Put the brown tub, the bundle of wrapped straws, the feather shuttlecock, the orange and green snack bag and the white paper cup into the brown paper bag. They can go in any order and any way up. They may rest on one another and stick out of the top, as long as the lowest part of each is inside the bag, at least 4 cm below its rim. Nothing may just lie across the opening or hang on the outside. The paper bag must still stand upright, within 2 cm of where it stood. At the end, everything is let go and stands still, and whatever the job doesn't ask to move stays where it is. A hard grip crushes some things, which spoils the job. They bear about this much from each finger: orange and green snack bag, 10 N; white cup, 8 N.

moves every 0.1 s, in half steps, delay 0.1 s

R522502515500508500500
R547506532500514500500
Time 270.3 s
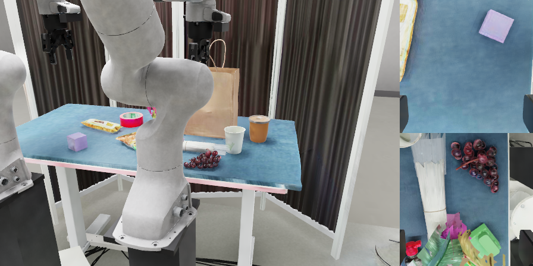C522 R500555505498600496470496405085e466467395 L379551543503600502476502403085e346469428

R569514547500522500500
R583524556498528499500
R591532562496530499500
R569530549494522499500
R569534549494522499500
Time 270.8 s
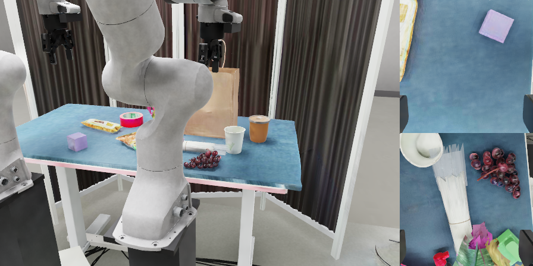C522 R510557511498600500458499409085e468464403 L379551543503600502476502403085e346469428

R574534550493524498500
R581536555495526497500
R568530541495520497500
R570538543495522497500
R573542546495524497500
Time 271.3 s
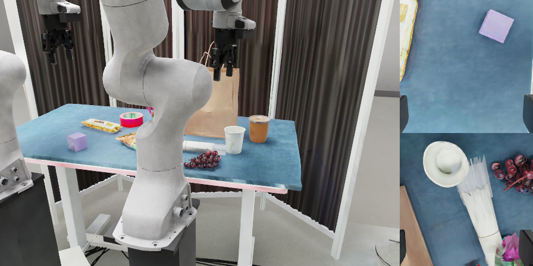C522 R521561520497600500447498415085e473461417 L379551543503600502476502403085e346469428

R580548551497526495500
R565540540495520497500
R568546541495522497500
R570550543495524497500
R578556549497526497500
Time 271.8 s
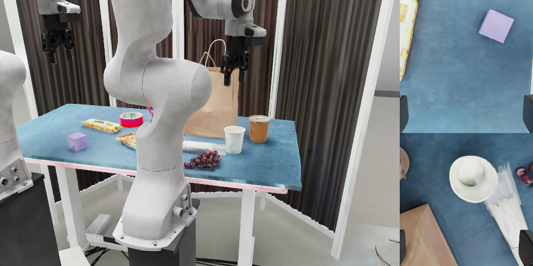C522 R531567526498600500437498422085e478460428 L379551543503600502476502403085e346469428

R563548538495520497500
R563554540495522497500
R564558544498524499500
R569564549498528499500
R556552538498522499500
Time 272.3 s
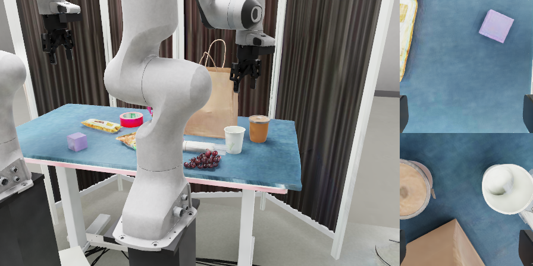C522 R542576533499600500426499432085e485462442 L379551543503600502476502403085e346469428

R554560538498522499500
R555564540500524500500
R555566540500526500500
R548560536500522500500
R539558532500520502500
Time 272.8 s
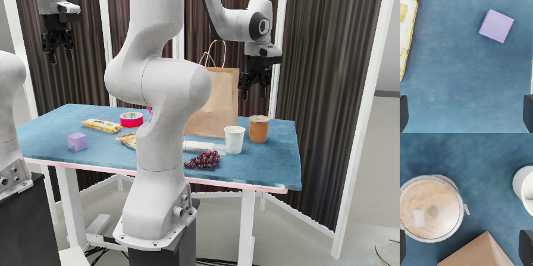C522 R552585539501600499419500442085e492466452 L379551543503600502476502403085e346469428

R529554528500518502500
R523548525500518502500
R519542520500516502500
R517536519502514501500
R516530517502512501500
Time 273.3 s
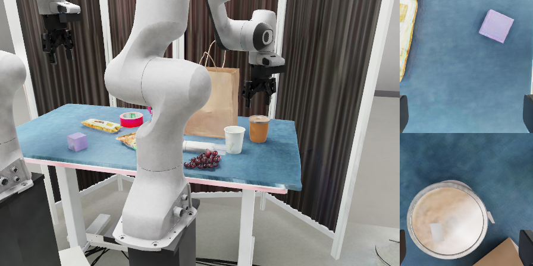C522 R556593542501600498414500449085e496469460 L379551543503600502476502403085e346469428

R513528513502512501500
R513528513500512502500
R513528513500512502500
R512526514500510502500
R509522512502508501500
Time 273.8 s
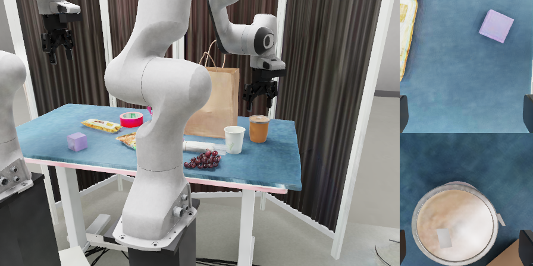C522 R558596543501600498412500452085e497471462 L379551543503600502476502403085e346469428

R507518511502506501500
R506514509502506501500
R506512507500506502500
R506510507500506502500
R505510505
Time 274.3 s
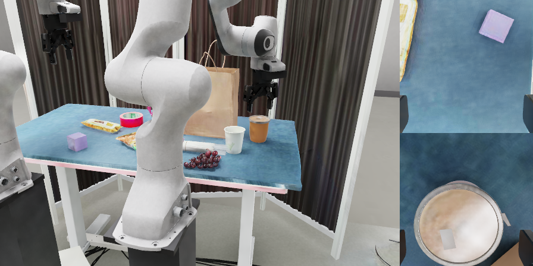C522 R558597544501600499411500454085e498472463 L379551543503600502476502403085e346469428

R503508505
R501506504
hold
hold
hold
